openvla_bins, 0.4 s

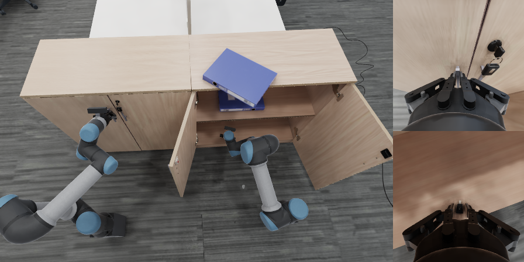R 266 57 1905, 10 8 99, 96 25 -12, 31. L -504 -103 1272, -4 -40 92, 100 -3 2, 9. Camera 948, 0 -44 -90

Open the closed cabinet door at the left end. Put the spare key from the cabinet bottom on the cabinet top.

128 128 128 127 128 128 0 128 129 127 128 129 128 1
